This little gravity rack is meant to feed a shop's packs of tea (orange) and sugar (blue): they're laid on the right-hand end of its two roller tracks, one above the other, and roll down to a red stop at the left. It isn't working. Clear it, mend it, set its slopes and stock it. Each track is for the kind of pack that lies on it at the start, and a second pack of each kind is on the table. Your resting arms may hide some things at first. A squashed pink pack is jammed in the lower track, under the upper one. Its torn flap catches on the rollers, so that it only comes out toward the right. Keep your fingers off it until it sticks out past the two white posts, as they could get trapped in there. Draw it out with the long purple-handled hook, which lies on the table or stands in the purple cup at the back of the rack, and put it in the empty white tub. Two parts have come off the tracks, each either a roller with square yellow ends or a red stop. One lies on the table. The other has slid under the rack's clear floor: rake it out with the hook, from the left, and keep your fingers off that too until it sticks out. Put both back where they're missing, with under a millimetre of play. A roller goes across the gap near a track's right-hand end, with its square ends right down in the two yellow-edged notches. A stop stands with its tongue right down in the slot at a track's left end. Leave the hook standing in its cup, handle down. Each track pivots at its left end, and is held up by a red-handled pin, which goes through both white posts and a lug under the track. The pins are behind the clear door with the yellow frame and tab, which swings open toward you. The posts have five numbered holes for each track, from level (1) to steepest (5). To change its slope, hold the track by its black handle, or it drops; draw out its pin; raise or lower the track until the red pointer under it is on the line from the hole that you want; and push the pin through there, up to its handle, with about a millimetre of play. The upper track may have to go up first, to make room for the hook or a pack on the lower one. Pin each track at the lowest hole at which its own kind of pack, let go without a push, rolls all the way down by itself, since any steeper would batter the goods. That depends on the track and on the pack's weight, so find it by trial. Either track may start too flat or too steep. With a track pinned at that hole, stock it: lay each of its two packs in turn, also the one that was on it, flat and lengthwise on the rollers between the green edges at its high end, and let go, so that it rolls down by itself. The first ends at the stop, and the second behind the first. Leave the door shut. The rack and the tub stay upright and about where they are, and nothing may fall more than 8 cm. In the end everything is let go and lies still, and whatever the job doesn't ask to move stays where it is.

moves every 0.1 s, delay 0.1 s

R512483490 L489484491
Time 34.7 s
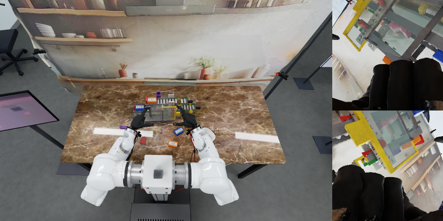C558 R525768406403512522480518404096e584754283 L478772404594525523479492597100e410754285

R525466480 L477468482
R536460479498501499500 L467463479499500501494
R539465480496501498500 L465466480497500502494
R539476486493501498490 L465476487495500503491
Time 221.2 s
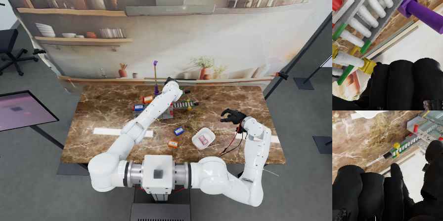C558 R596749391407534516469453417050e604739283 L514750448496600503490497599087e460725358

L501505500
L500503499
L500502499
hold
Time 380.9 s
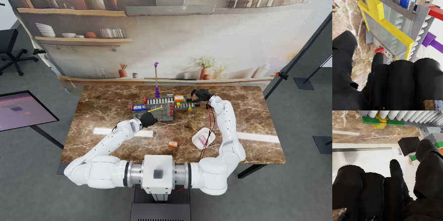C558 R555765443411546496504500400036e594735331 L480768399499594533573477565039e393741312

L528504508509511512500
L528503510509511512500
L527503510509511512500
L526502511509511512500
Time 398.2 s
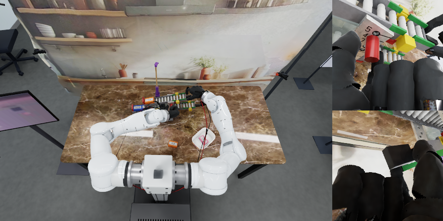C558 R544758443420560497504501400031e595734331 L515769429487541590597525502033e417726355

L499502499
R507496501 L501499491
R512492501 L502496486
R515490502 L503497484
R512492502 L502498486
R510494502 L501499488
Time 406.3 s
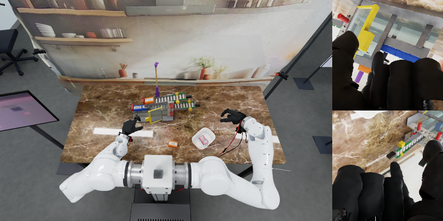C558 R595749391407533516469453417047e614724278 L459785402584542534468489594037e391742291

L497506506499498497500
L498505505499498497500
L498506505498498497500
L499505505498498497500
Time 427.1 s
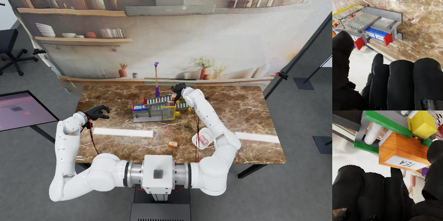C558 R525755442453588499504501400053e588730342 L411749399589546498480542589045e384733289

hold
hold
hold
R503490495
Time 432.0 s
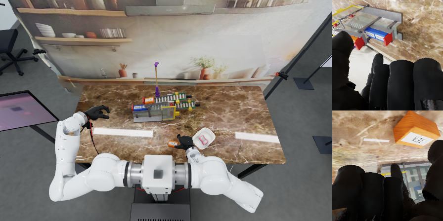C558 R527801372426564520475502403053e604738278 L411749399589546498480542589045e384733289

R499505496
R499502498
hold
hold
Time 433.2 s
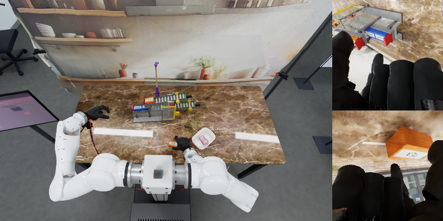C558 R523808372426564518476500403053e600742279 L411749399589546498480542589045e384733289

R495507502
R495506501
R496505502
R496505502
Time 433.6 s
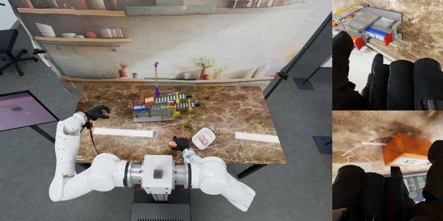C558 R521811372426564518476499403053e597745280 L411749399589546498480542589045e384733289

R496505502
R497504502
R499502501501499500495
R500500501501499500495
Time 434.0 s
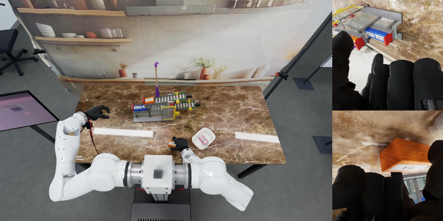C558 R520812373425564518477500403053e596746281 L411749399589546498480542589045e384733289

R500500501500500500489
R500499501500500500489
R500499501500500500489
R501499501500500500489
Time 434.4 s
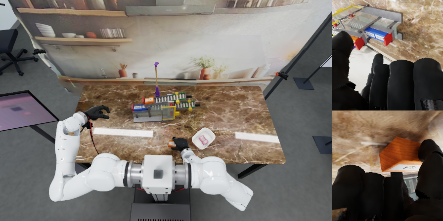C558 R520812373425564517477500403039e596746281 L411749399589546498480542589045e384733289

R501499501501500500489
R501499501501500500495
R501500500500500500495
R500500500500500500495
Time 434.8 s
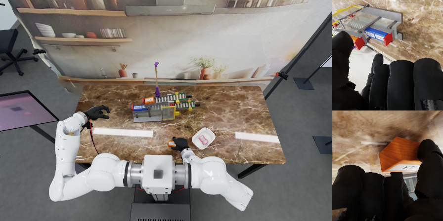C558 R520812373425564518477500403039e596745281 L411749399589546498480542589045e384733289

R500500500500500500505
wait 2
R501486501
R501472501
R504457510506501501500
R506451517509502502500
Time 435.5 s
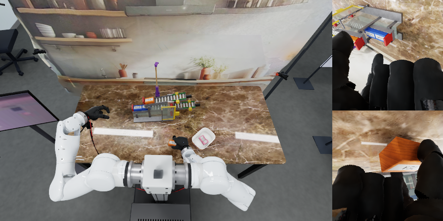C558 R520803374425564519477502403039e599743281 L411749399589546498480542589045e384733289

R507449522509501501500
R507448523509500500500
R506448527508500499500
R505449529506499499500
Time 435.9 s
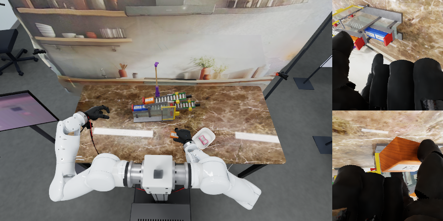C558 R523784383426561526476512404039e604739284 L411749399589546498480542589045e384733289

R504448532505497498500
R504449534504495497500
R503450537501494496500
R502452539500494495500
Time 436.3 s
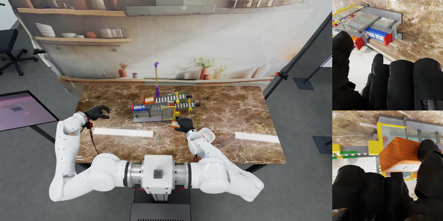C558 R525766395427564522483513402039e607737294 L411749399589546498480542589045e384733289

R501453544499493494500
R501458548497492493500
R502466546497493494500
R502475541497494495500
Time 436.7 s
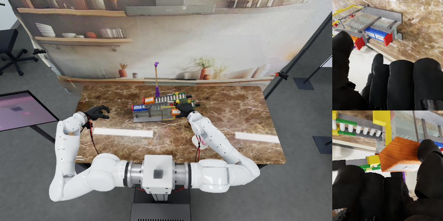C558 R525751411431572509496508400039e605735311 L411749399589546498480542589045e384733289

R501482538496494495500
R501488524498497497500
R502493525499498498500
R501499531497497497500
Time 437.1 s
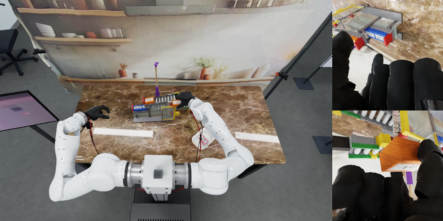C558 R526747423434575500503503400039e600733325 L411749399589546498480542589045e384733289

R503498535497498496500
R502497523498498498500
R503501519500500499500
R503505518
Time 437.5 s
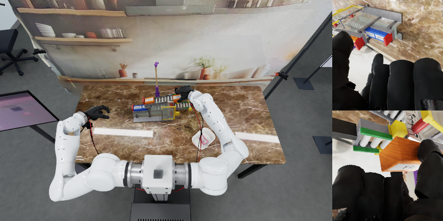C558 R527747433437578497505500400039e596731333 L411749399589546498480542589045e384733289

R503505516
R502503513
R502503511
R501502509
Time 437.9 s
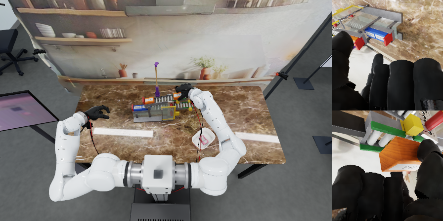C558 R528749438437578497505500400039e593731336 L411749399589546498480542589045e384733289

R502502508500501499500
R501501508
R501501508
R501501508
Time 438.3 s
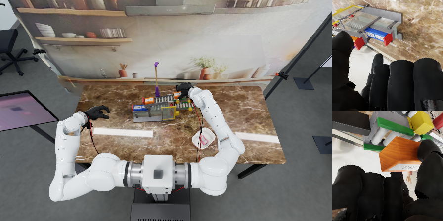C558 R529751441438578497504499400039e592731338 L411749399589546498480542589045e384733289

R501500505
R501499502
hold
hold
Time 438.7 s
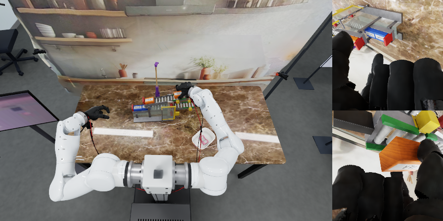C558 R529751442438578497504500400039e592730338 L411749399589546498480542589045e384733289

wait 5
R500503500
R500506500500499501500
R500509499
R500508499499499501500
R500507499
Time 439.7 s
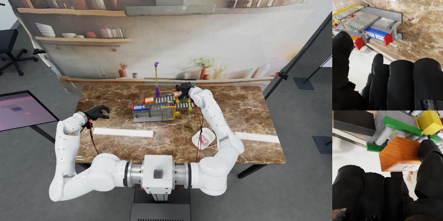C558 R530752443437578497505500400039e592731338 L411749399589546498480542589045e384733289

R500508499
R500508498
R500505498
R500503499
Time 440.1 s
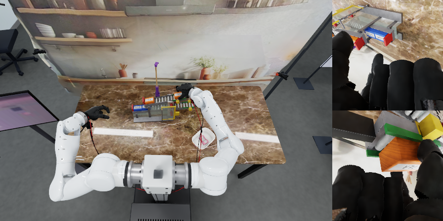C558 R530754443437577497506500400039e591731338 L411749399589546498480542589045e384733289

R500502499
R500502499
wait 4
R500501500500500500521
R500501500500500500521
R500501500500500500510
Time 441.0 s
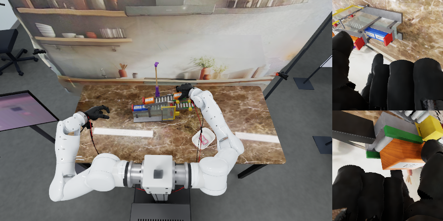C558 R530755443437577496506500400052e592731337 L411749399589546498480542589045e384733289

hold
hold
hold
hold
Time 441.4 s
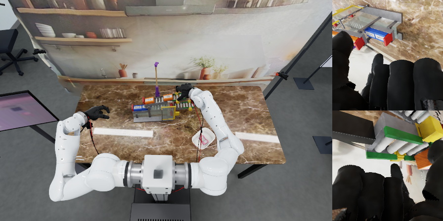C558 R530755443437577497506500400053e592731338 L411749399589546498480542589045e384733289

R500489500
R500477500
R499468501
R500467501
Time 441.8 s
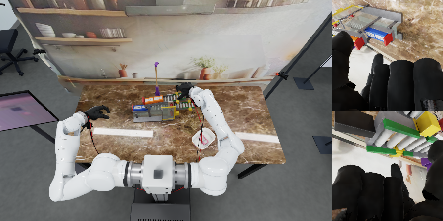C558 R530749442437578496506499400053e592730339 L411749399589546498480542589045e384733289

R500479501
R500490502
R500497500
R499498500
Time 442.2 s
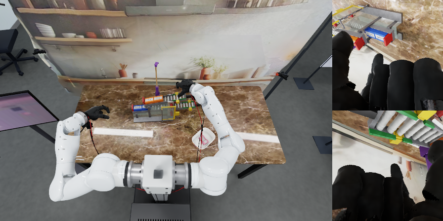C558 R530744442437577496506500400053e594729338 L411749399589546498480542589045e384733289

R499498500
R499498500
R499498500
R499498500
R499498500
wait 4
R512500491498502503500
R524501483495505505500
R533505480494507505500
R521504485497504504500
R522504485497505504500
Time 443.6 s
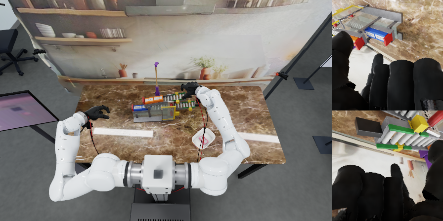C558 R539744435431572497499495400053e599729331 L411749399589546498480542589045e384733289

R526504481495506506500
R532505479495507506500
R522504486497504503500
R522504486497504503500
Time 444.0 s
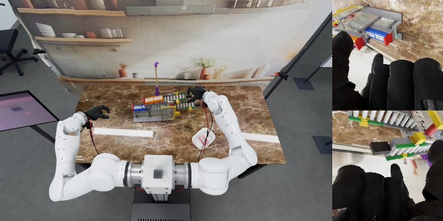C558 R548745428425566498492489401053e606729321 L411749399589546498480542589045e384733289

R526503481495506506500
R532505479494507506500
R522504486497504503500
R522504486497505503496
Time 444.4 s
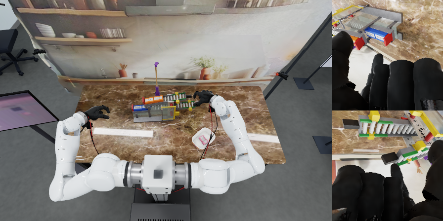C558 R556745421420560500487482402053e611727313 L411749399589546498480542589045e384733289

R526504480495506506500
R532505478494507506500
R523505486496505503500
R522505486497505503500
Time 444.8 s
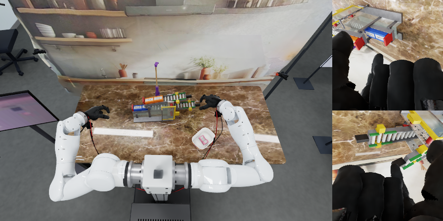C558 R567746414415553503480475405052e616722302 L411749399589546498480542589045e384733289

R526504481496505505500
R532505478494506505500
R522504485496505503500e502499480
R522504485496505503500e498504480
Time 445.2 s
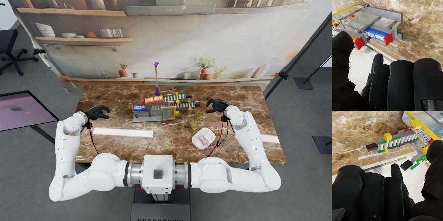C558 R576747406412547507476468408052e618719292 L411749399589546498480542589045e384733289

R526504481495506506500
R530504480495506506500
R522504485497505504500
R519503488497504503500
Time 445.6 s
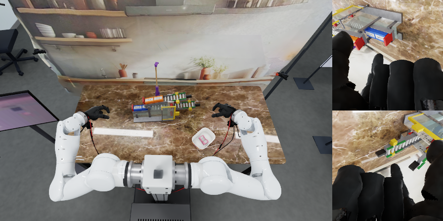C558 R585748399409540511472461412052e616722285 L411749399589546498480542589045e384733289

R517502488497504503500
R516502490498504503500
R513502492498503503500
R511502493498502502500
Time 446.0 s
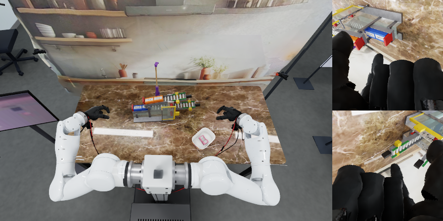C558 R591748394408536514470457415052e615724281 L411749399589546498480542589045e384733289

R509502494498502501500
R507502495
R507502496499502502500
R507502496
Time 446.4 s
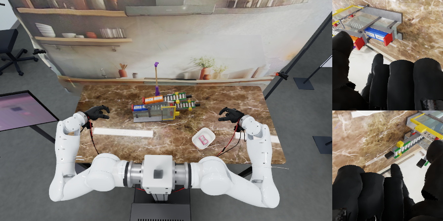C558 R594748392407535515469455416052e614724279 L411749399589546498480542589045e384733289

R507502495499501501500
R505502496
R503502498
R501502499
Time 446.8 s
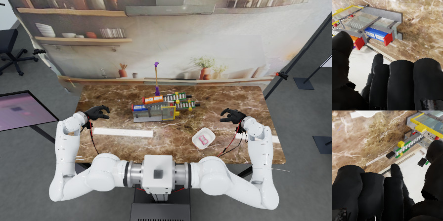C558 R595749391407534516469454417052e613725278 L411749399589546498480542589045e384733289

hold
hold
hold
hold
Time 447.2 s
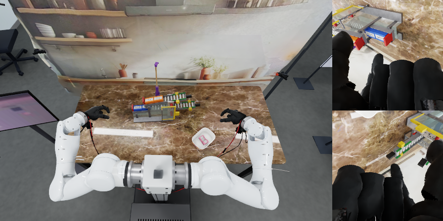C558 R595749391407534516469454417052e613725278 L411749399589546498480542589045e384733289

hold
hold
hold
hold
